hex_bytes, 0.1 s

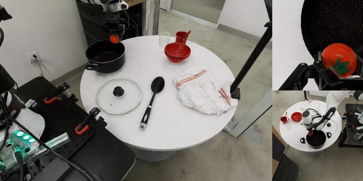R -144 489 837, -1 100 0, -94 -1 34, 56. Camera 648, -3 76 65, 100 4 0

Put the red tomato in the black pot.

7FC86E841800800800D30
